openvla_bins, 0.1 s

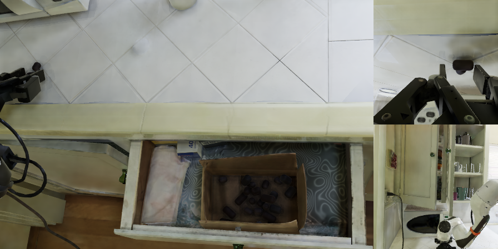R -295 -92 852, 38 -41 83, -92 -12 37, 42. Camera 711, -26 -30 -92

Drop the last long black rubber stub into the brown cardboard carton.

128 128 128 128 128 128 121
